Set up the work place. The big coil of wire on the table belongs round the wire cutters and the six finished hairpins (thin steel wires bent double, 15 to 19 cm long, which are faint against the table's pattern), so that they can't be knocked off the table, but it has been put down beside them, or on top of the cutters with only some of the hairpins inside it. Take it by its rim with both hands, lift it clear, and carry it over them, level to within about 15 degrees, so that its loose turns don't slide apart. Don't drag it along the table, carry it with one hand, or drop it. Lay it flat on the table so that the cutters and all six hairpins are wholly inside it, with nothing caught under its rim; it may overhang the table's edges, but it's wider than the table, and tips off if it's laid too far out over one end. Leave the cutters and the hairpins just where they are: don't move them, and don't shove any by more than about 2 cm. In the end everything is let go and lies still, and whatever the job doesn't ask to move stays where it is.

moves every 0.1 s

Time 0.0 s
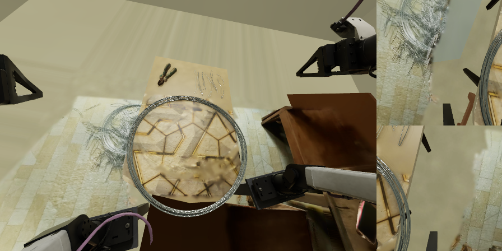C561 R599546325491589545598500519090 L425547289491589546598500520090

R496508496 L506507497
R493516493501499500500 L512515494
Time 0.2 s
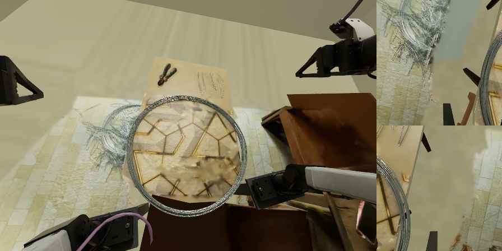C561 R598548324491589544598500519090 L426549289491589545598500520090

R486532485501498500494 L524530487501498500494
R480539481503498501494 L533537483503497501494
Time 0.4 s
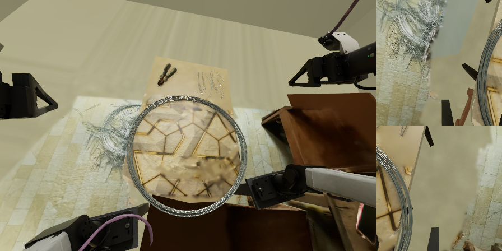C561 R596555321490590542598501522087 L431555286492590543598500518086

R476546480505498501492 L538544481505495501492
R476549482507499501495 L537546483506492502495
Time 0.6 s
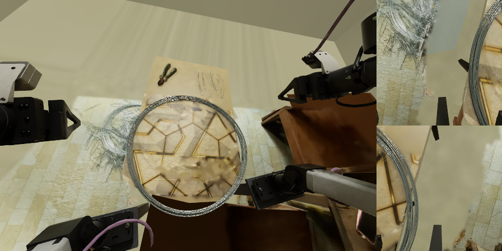C561 R592564315489590541597501525082 L439564281493590544599500516081

R476551487508499501493 L534549487507490501493
R476551490508500502495 L532551489507489501495
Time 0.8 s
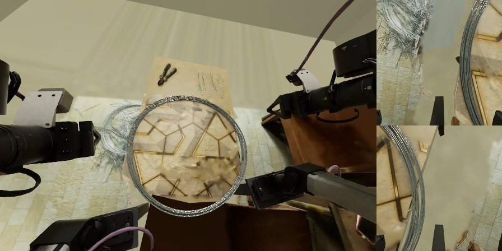C561 R587574311487590541596501528078 L446573278493590544599500515077

R477552494509501502493 L529553492508487501493
R477553497509501503495 L527554495508486501495
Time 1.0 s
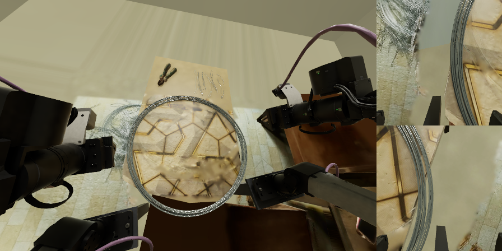C561 R584585307486590542595500531074 L453584274492589544599502515073

R479554502509502503493 L523557500508486500493
R480554507509503503495 L519558505509486500495
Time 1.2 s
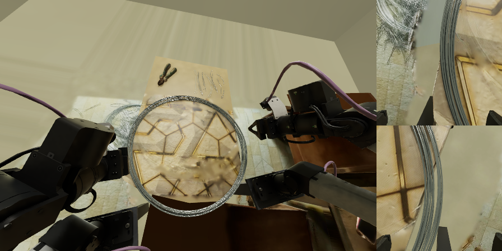C561 R581593305486590541595500532070 L457592273491589544599502516069

R484541514509504503495 L510546512509487499495
R488528519509504503500 L504534517509489498500
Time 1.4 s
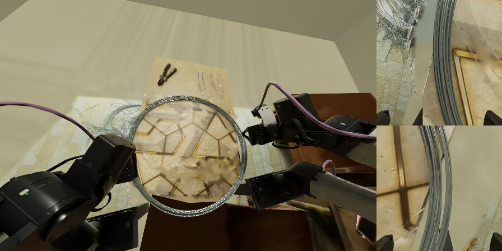C561 R579605304486589542595500532067 L460604272487589544598504521065

R491520525508504504500 L500524523510491497500
R491521525508503503500 L498523523509494498500
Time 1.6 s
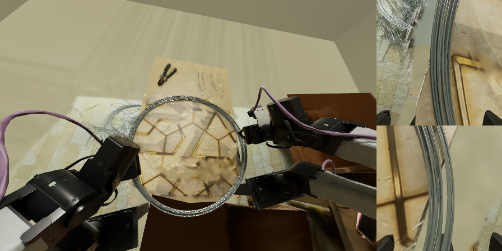C561 R578609307486589544595500531066 L460609274487588545597502524065

R493521521507502503500 L497522520507496499500
R493518519506501503500 L497520518506498500500
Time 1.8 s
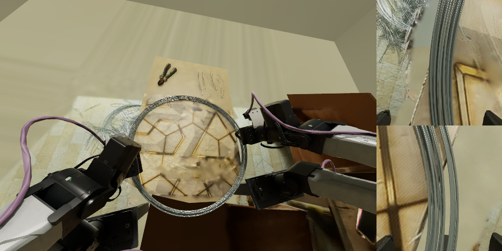C561 R577614308486589543595500531066 L459614276486588546596502527065

R494511519507502503500 L498514516505499500500
R494508518507501503500 L498511515505500500500
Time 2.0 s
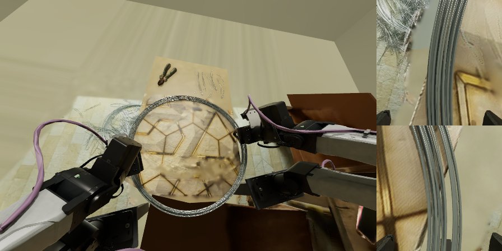C561 R576617310486588545595500530066 L459617278486587547596501527065

R496507514506501502500 L499509512504500500500
R497507511504501502500 L498509509
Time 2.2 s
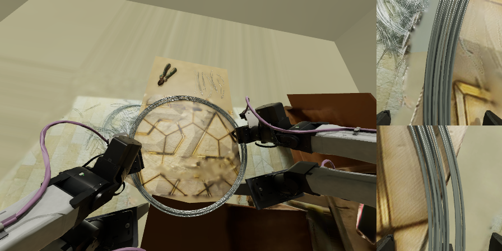C561 R576619311485588546595500530066 L459618279486586548596500527065

R498505510503501501500 L498508506
R499505508503501501500 L498507505
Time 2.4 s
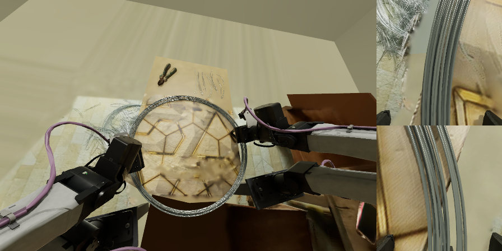C561 R575620312485587547595501530066 L458619280486586549596500528065

R499502506 L499504503
R501502502 L499503501
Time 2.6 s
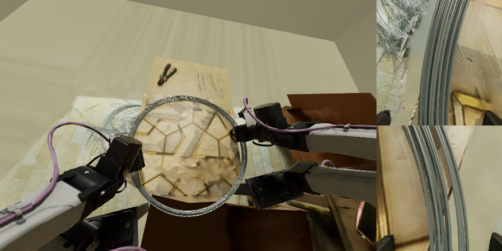C561 R575620313484586548595501530066 L459620281486585550596500527065

R502502500 L498502499
R503502500 L498502498
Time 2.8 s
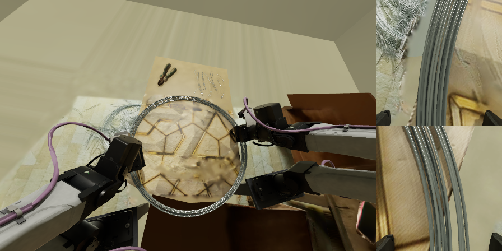C561 R575620313484586548595501530066 L459620281486585551596499527065

R503502499 L497503497
R503502499 L497503497
R502502499 L497503497
R502502499 L497503497
R502502499 L497503496
R502502499 L497503497
R502502499 L498502497
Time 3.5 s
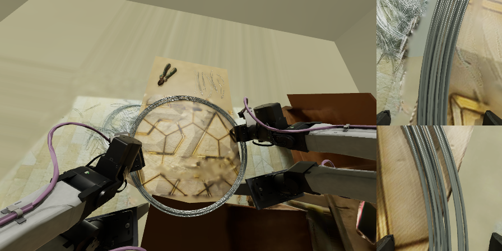C561 R575620314484586549596501530066 L459620281486585551596499527065

R502502499 L498502497
R502502499 L498502497
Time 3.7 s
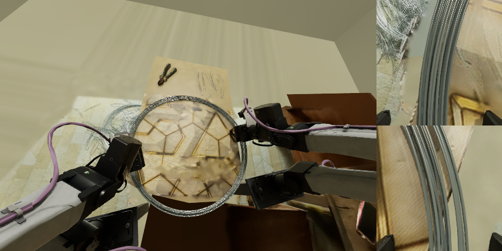C561 R575620314484586549596501530066 L459620281486585551596499527065

R504502499499500499482 L497502497498500501482
R505502499499500499482 L496502497498500501482
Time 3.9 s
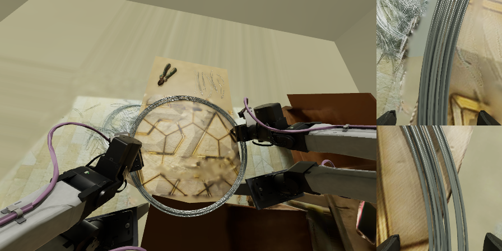C561 R575620314484586549596501529053 L459620281486585551596499527052

R505502499499500499460 L496502496498500501460
R503502498499499499460 L497502496499500501460
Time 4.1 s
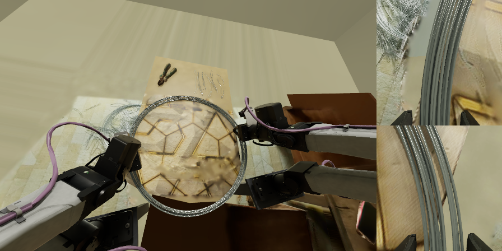C561 R575620314484585549596501529026 L458620281486585550596499528025

R502502497499499499466 L497502496499500500466
R502502497499500498484 L498502496499501500483
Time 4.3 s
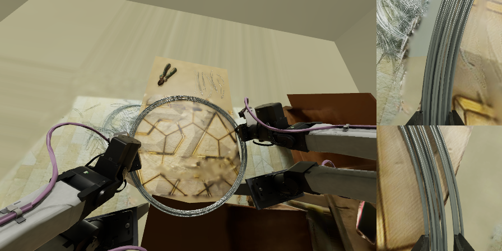C561 R575620314483585549595501531017 L458620281486585551596499528017

R503502497498501499485 L498502496498501501483
R503502497498502499485 L498502496498501501483
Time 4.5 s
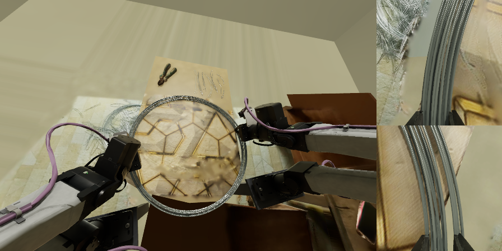C561 R575620314483585549595501531016 L458620281486585551596499529017

R500494505502502501490 L500495503501501501490
R496485512506502502490 L501487509505501500490
R493474520510503504490 L502477517509500500490
R489462529514503506490 L504468524513499499490
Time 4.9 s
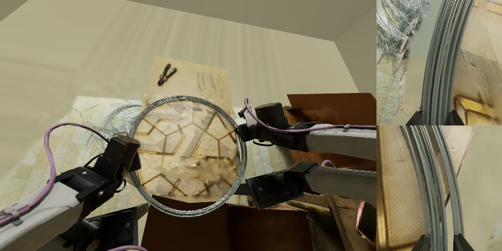C561 R575619314483586549595501532016 L458619281486585551596499529017

R490455529515504506490 L504462525513499499490
R490448530515504506490 L504456525512500499490
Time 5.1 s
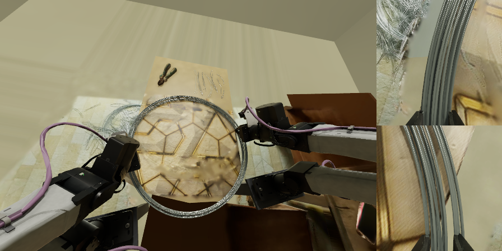C561 R575618313483586548595501532016 L458618281486585552596498529017

R491442531515504506490 L504450524512500500490
R491438531515504506490 L504448523511500500490
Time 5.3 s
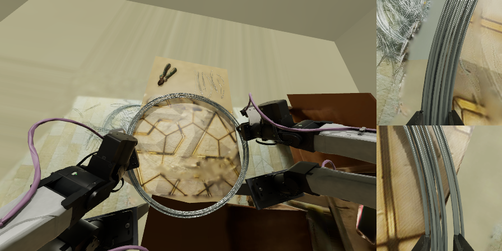C561 R575614314482585549595501532016 L457613282486584553595498530017

R491442529515503506490 L505451520510501500490
R492445527514503505490 L504455519510500500490
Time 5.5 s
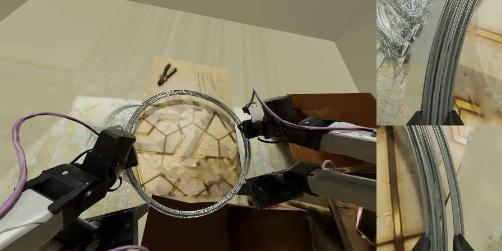C561 R575610314482585550595501532016 L457609283485583553595498530017

R492451527514503505490 L504461518510500499490
R492455527513503505490 L504465518510500499490
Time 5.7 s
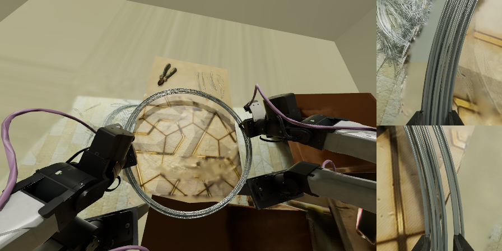C561 R575608314482585550595501532016 L457607283485584553595498530017

R492458527514503506490 L504469518510500499490
R492460526514504506490 L504470518510501499490
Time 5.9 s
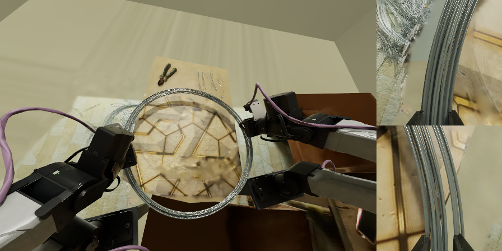C561 R575608314482585549595501532016 L457607282485584552595498530017

R492462526514504506490 L504471518510501500490
R492463526513504505490 L504473518510501500490
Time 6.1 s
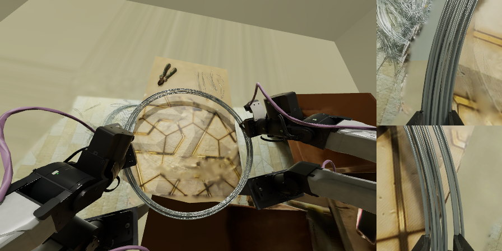C561 R575608314482585549595501532016 L457607282485584552595498530017

R494470521511503504490 L504478514507501500490
R496476517508503503490 L503483509505502500490
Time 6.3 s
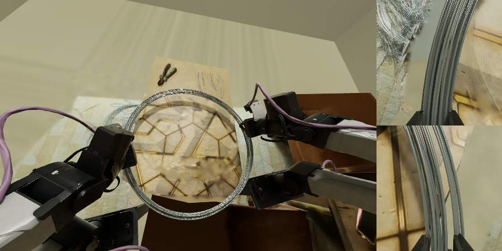C561 R575608313483586548595501532016 L457607282486584552595498530017

R496475518509503503490 L502482510505502501490
R496474519510503503490 L502481512506501501490
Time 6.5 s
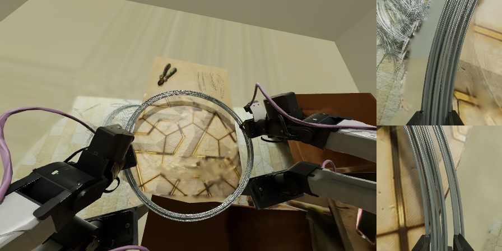C561 R575608313483587547595501532016 L458607281486585551595498530017

R495473521511503504490 L502480513507501501490
R495472522511503504490 L501480514507501501490
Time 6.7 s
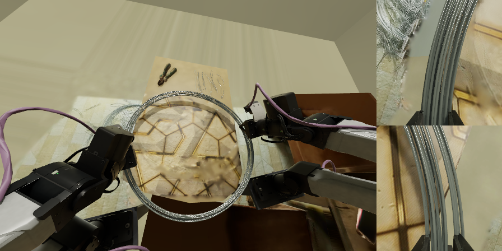C561 R575608312483587547595501532016 L458607281487585550595497530017

R495472523511503504490 L501480514507501501490
R494472523511503504490 L501480514507501501490
R494472523512503504490 L502479514508502502490
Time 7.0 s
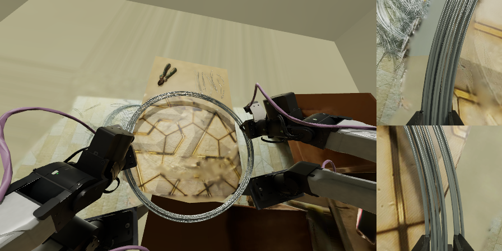C561 R575609312483587546595501532016 L458608281487586550595497530017

R494472524512503504490 L502479515508502502490
R494472524512503504490 L502479515508501502490
R494472524512503504490 L501479515508501502490
R494472524512503504490 L501479515508501502490
R494471524512503504490 L501479515508501502490
R494472523512503504490 L501479515508501502490
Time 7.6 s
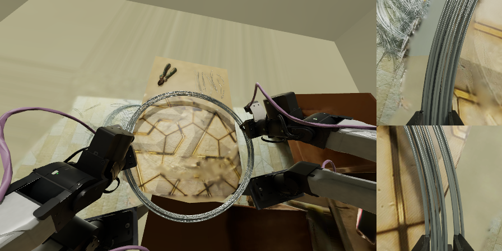C561 R575608312483587546595501532016 L458607281487585550595497530017

R494473522511503504490 L501479515508501502490
R495475521511503504490 L501481514507501502490
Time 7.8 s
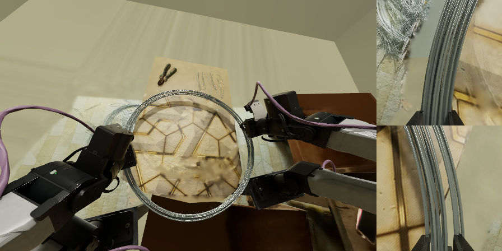C561 R575607313483586547595501532016 L457606282486585551595498530017

R495477520510503504490 L501484512507501501490
R496479519510503503490 L502486511506502501490
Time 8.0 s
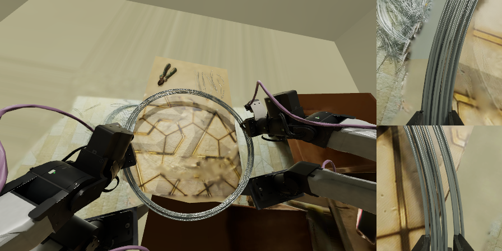C561 R575607313483586548595501532016 L457606282485584551595498530017

R496480518510503503490 L502487511506502500490
R496480518509503503490 L502487511506501500490
R496480518509503503490 L502487511506502500490
R496480518509503503490 L503487510506502500490
R496480518509503503490 L502487511506502500490
R496480518509503503490 L503487510506502500490
